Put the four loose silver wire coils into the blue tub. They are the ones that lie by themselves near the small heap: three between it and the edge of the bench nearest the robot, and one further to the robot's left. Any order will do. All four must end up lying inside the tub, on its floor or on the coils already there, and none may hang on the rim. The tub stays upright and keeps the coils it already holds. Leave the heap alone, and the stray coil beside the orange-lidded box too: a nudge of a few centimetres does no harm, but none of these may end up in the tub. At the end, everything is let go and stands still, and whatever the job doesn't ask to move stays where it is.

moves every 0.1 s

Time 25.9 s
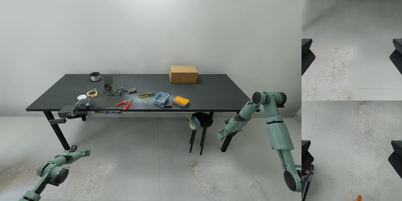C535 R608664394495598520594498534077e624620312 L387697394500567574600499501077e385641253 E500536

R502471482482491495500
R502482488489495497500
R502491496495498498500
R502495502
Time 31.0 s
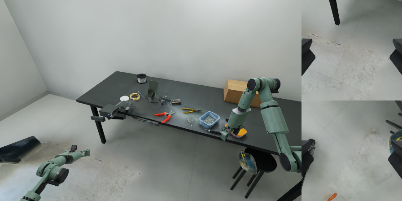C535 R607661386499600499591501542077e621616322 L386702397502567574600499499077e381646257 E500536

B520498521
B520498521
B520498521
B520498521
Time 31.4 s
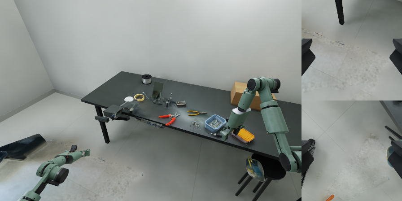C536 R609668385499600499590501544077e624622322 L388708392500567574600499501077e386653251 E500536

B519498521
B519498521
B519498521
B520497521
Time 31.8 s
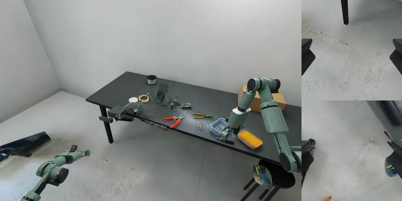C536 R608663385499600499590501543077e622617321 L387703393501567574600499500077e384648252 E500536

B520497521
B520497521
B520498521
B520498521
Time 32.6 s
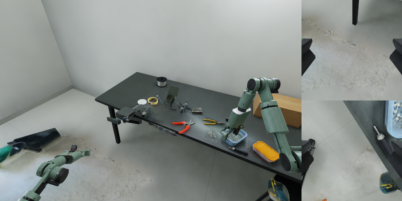C535 R608663388499600499590501544077e623617325 L387703395500567574600499501077e385648255 E500536

B519498521
B519497521
B519497521
B520497521
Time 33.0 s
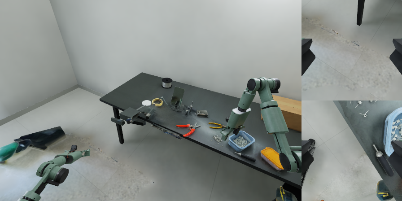C535 R611658389499600499590501544077e626613325 L390699396500567574600499501077e388644255 E500536

B520498521
B520498521
B520498521
B515498516
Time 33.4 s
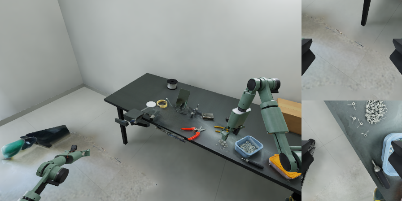C535 R610662385499600499591501542077e624617321 L389703395501567574600499499077e385648254 E500536

B510499510
B505499506
hold
hold
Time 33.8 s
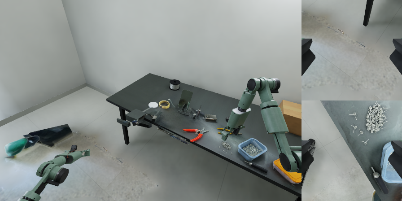C536 R607665382499600499591501542077e621619318 L386705394502567574600499498077e381650253 E500536

hold
hold
R505505498500498500460
R510511495500496500460
R518523491501493500461
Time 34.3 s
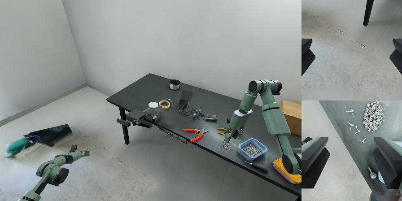C536 R611668381499600499589501546039e623621315 L386705394502567574600499498077e381650253 E500536

R524532488501490501481
R524538488500490500500
R522540489500491500505
R513530493499494500500
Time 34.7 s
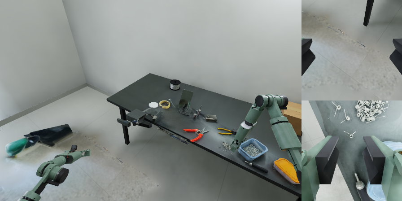C536 R619682377499600501582501558028e630626306 L386705394502567574600499498077e381650253 E500536

R506521497
R502510499
R500502499
hold
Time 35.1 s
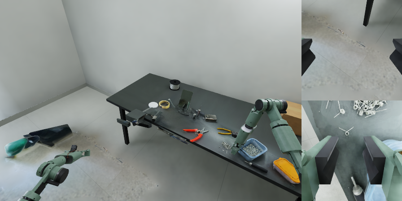C536 R621687376499600500581501559028e631627304 L386705394502567574600499498077e381650253 E500536

hold
R499501500500499500489
R498502499500499500489
R498503498500500500492
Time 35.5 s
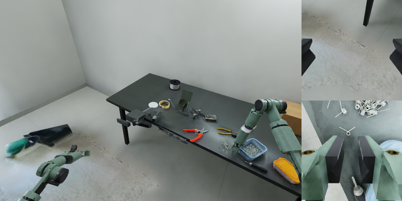C536 R621687376499600500581501559016e631628304 L386705394502567574600499498077e381650253 E500536

R498503498
R498503498
R497503499
R498502499
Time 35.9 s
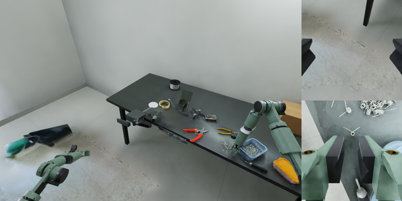C536 R620689375499600499580501560015e631628303 L386705394502567574600499498077e381650253 E500536

R499502500
R500504500
R500504500
R500504500
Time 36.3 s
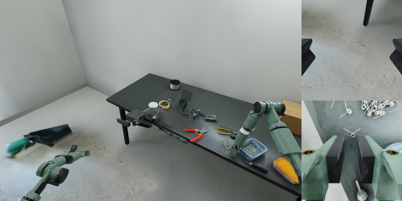C536 R620690375499600500580501560015e630629302 L386705394502567574600499498077e381650253 E500536

R499503500
R499503500
R500504500
R500504499
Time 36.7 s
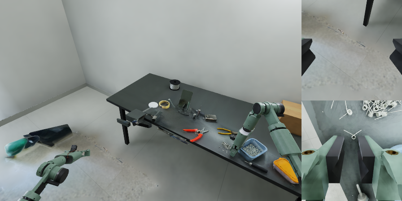C536 R619691375499600500580501560015e630629302 L386705394502567574600499498077e381650253 E500536

R500504500
R500503500
R500502500
R500503500
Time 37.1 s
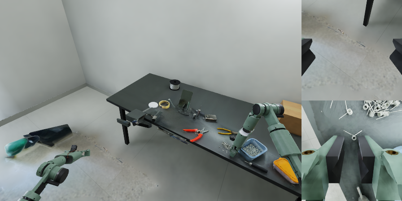C536 R619692375499600500580501560015e630629302 L386705394502567574600499498077e381650253 E500536

R500504500
R499503500
R499503500
R500504500
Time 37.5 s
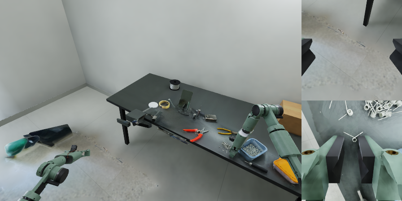C536 R619694375499600500580501559015e630630301 L386705394502567574600499498077e381650253 E500536

R500503500
R500503500
R500500500
R500500500
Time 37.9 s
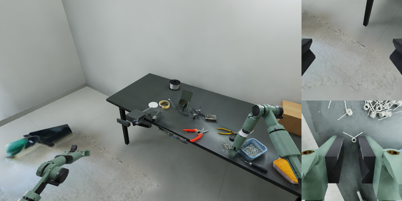C536 R619694375499600500580501560016e630630301 L386705394502567574600499498077e381650253 E500536

R500501499
R500499500
R500499500
R500498500
hold
R500500500500500500495
R500500500500500500495
R500500500500500500495
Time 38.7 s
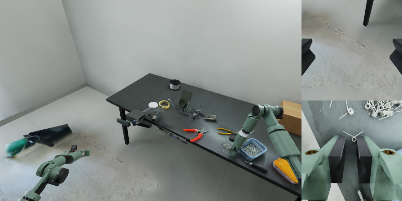C536 R619694375499600500580501560012e630630301 L386705394502567574600499498077e381650253 E500536

R500500500500500500495
R500500500500500500495
R500500500500500500495
hold
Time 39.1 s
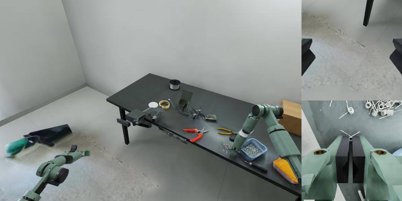C536 R619694375499600500580501560004e630630301 L386705394502567574600499498077e381650253 E500536

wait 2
R500496500500500500508
R500493500
R500484500
R500477500
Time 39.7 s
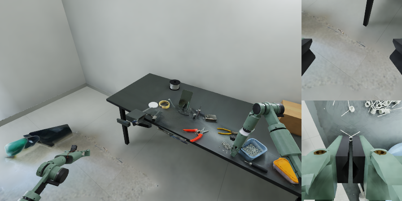C536 R619690374499600499580501560004e631629302 L386705394502567574600499498077e381650253 E500536

R503472501
R506468502
R521476506
R535486509
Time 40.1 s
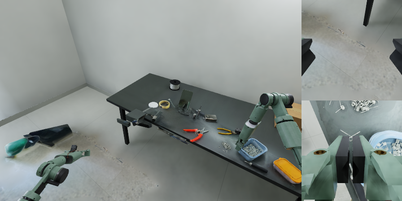C536 R625679376499600499580501560004e634624306 L386705394502567574600499498077e381650253 E500536

R541492510
R542496509
R539499509
R536500509
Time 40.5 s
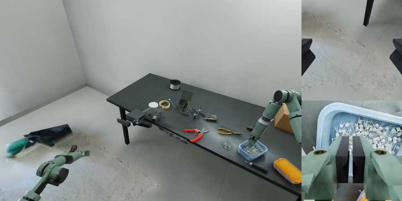C536 R643678379499600499580501560004e642619307 L386705394502567574600499498077e381650253 E500536

R530502507
R525503506
R516503504
R509504502
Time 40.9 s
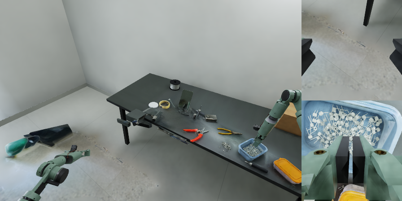C536 R652679382499600499580501559004e646615308 L386705394502567574600499498077e381650253 E500536

R503502500
hold
hold
hold
R501505500
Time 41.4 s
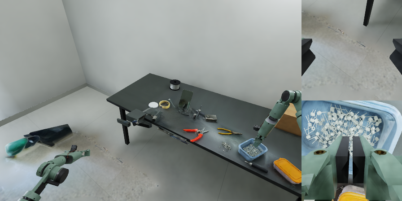C536 R653680382499600499580501559004e646615308 L386705394502567574600499498077e381650253 E500536

R501510500
R501516500
R501521500
R500518499
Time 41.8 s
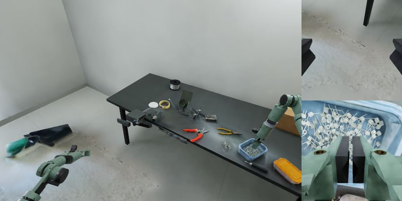C536 R653685382499600500581501559004e646616307 L386705394502567574600499498077e381650253 E500536

R500513499
R499507500
R499502500
hold
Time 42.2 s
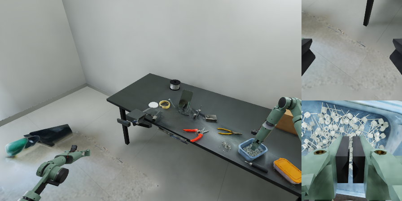C536 R653689382499600500581501559004e645617307 L386705394502567574600499498077e381650253 E500536

hold
R500500500500500500528
R500499500500500500528
R500495500500500500520
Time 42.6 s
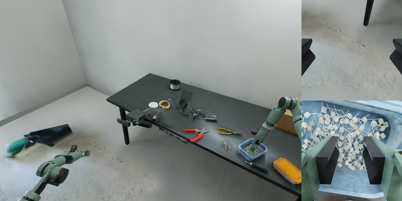C536 R653689382499600500581501559027e645617307 L386705394502567574600499498077e381650253 E500536

R499491500
R492482501
R486474502500502500500
R473474505500508500500
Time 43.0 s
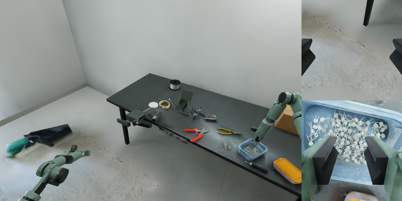C536 R649681382499600500583501556031e643617309 L386705394502567574600499498077e381650253 E500536

R462476506500512500500
R452484507500513500500
R445491509500514500500
R443500509500514500500
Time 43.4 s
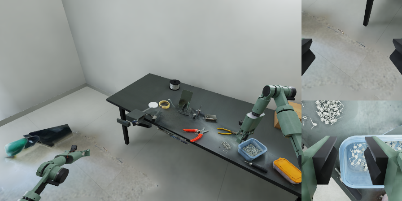C536 R628675386499600500593501537031e631618314 L386705394502567574600499498077e381650253 E500536

R443506509500514500500
R450515508500514500500
R456522506500513500500
R469525504500509500500
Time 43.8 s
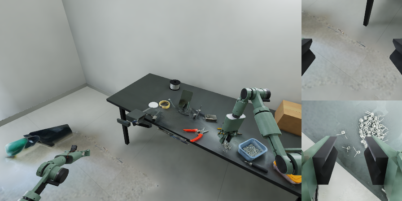C536 R608682389499600499598501518031e617621317 L386705394502567574600499498077e381650253 E500536

R479527502500505500500
R491521501
R497513500
R499506500
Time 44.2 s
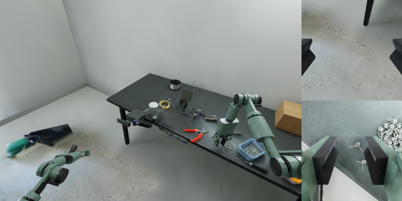C536 R604689390499600500599501514031e613623316 L386705394502567574600499498077e381650253 E500536

hold
hold
hold
R501501501500500500492
R501502501500500501492
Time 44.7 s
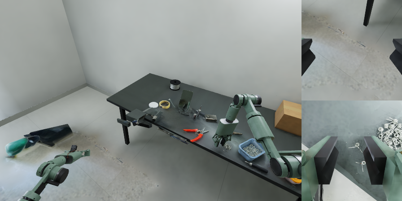C536 R604690390499600500599501514029e613623316 L386705394502567574600499498077e381650253 E500536

R501503502500500501495
R502503502
R502502502
R501502501
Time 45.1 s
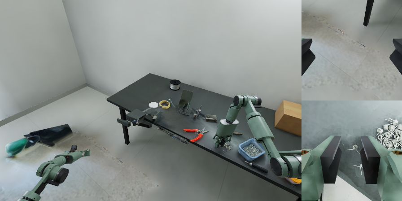C536 R605692390499600499599501514022e613623316 L386705394502567574600499498077e381650253 E500536

R501503500
R500504500
R500504500
R500503500
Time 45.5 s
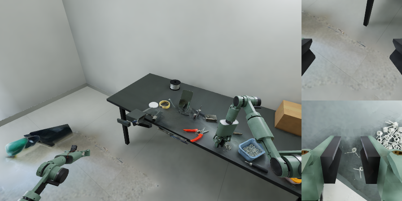C536 R605693391499600500599501514022e613623316 L386705394502567574600499498077e381650253 E500536

R500502500
R500502500
R500504500
R500504500
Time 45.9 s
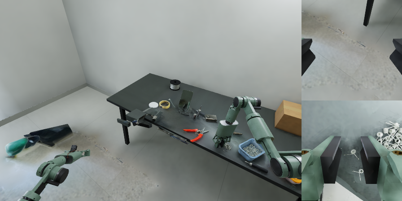C536 R605694391499600500599501513022e613623316 L386705394502567574600499498077e381650253 E500536

R500503500
hold
hold
hold
R500499499
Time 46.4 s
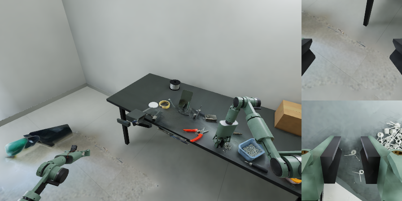C536 R605694391499600500599502513022e613623316 L386705394502567574600499498077e381650253 E500536

R500498499
hold
hold
R500500500500500500495
R500500500500500500495
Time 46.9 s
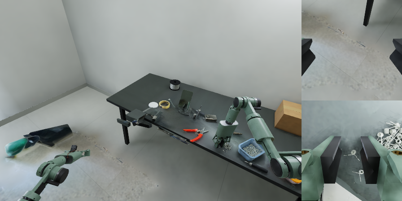C536 R605694391499600500599501513020e613623315 L386705394502567574600499498077e381650253 E500536

R500500500500500500495
R500500500500500500495
R500500500500500500495
R500500500500500500495
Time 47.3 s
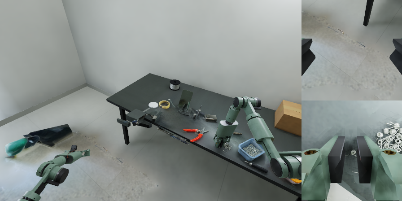C536 R605694391499600500599501513013e613623315 L386705394502567574600499498077e381650253 E500536

R500500500500500500495
R500500500500500500495
R500500500500500500495
R500500500500500500495
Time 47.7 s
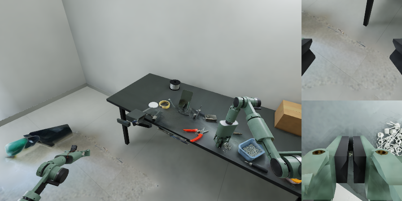C536 R605694391498600500599502513005e613623315 L386705394502567574600499498077e381650253 E500536

R500500500500500500495
hold
R501493500500500500508
R503486499
R516477497500506500500
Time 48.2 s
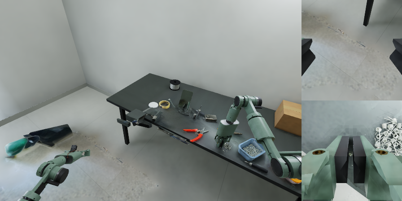C536 R605692390499600499599501514005e613623315 L386705394502567574600499498077e381650253 E500536

R528470495500513500500
R543474492500521500500
R554479489500526500500
R560485488500527499500
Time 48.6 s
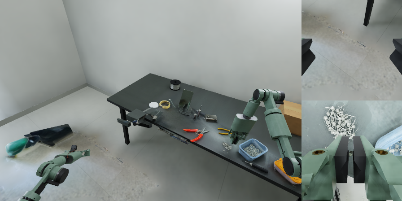C536 R625680386498600500598502480005e623621314 L386705394502567574600499498077e381650253 E500536

R561490488500527499500
R554496488500524500500
R547500490500521500500
R532503493500515500500
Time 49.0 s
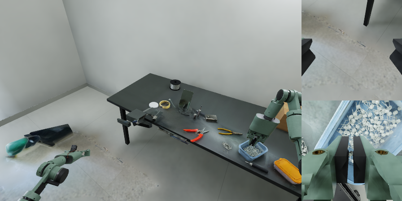C536 R647678381499600500585501447005e633620311 L386705394502567574600499498077e381650253 E500536

R519504496500509500500
R509503498500504500500
hold
hold
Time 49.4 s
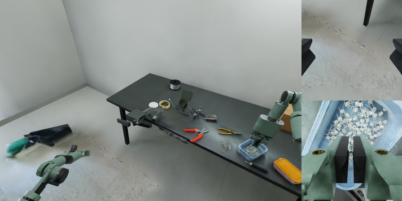C536 R650680380499600500582501443005e635620310 L386705394502567574600499498077e381650253 E500536

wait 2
R500504500
R499509500
R499516499
R500521499
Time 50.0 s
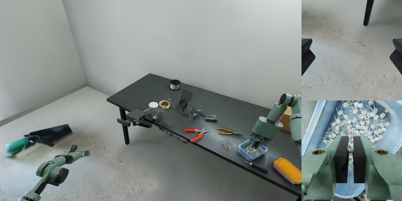C536 R651684381499600500582501443005e634621309 L386705394502567574600499498077e381650253 E500536

R500517499
R499513499
R499507500
hold
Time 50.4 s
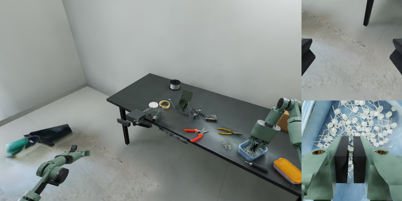C536 R650689380499600500582501443005e634623308 L386705394502567574600499498077e381650253 E500536

hold
hold
R500499500500500500528
R500499500500500500528
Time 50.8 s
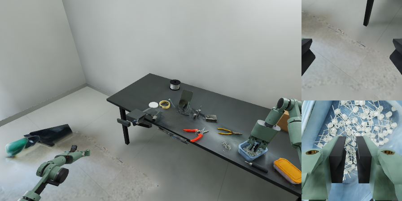C536 R650689380499600500582501443012e634623308 L386705394502567574600499498077e381650253 E500536

R499494500500500500520
R499489500
R491480500500503500500
R482473500500507500500
